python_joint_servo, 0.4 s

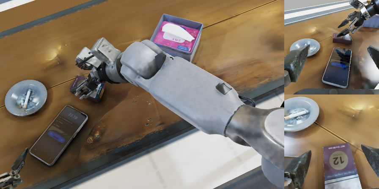R joints 19 85 -62 50 65 -29 -23, 673 229 56, 30 67 -68, 93 -37 4, 81. L joints 97 -61 -70 -134 -40 32 24, 419 328 178, 93 -27 -26, -27 -96 2, 88. Camera 131 -10 868, 52 5 -85, 3 -100 -5
right.servo_j([0.330, 1.484, -1.089, 0.869, 1.140, -0.501, -0.406])
right.gripper.move(0.081)
left.servo_j([1.691, -1.071, -1.215, -2.344, -0.696, 0.556, 0.416])
left.gripper.move(0.088)

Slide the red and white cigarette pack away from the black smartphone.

right.servo_j([0.313, 1.496, -1.099, 0.845, 1.131, -0.476, -0.408])
right.gripper.move(0.079)
